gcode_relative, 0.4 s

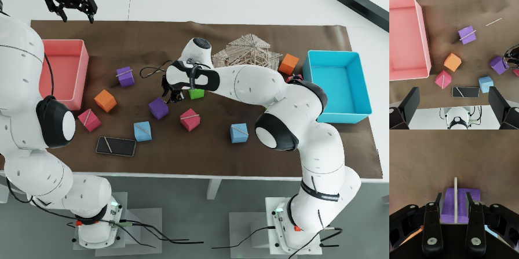R 459 141 60, -16 43 -89, -79 -59 -15, 37. L 538 411 432, -4 -1 -100, -5 -100 2, 88. Camera -175 9 1197, 39 0 -92, 3 -100 1

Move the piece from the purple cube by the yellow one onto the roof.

T1 G91 G1 X0.2 Y-0.3 Z-11.7 A0.0 B0.0 C0.0 S36.0
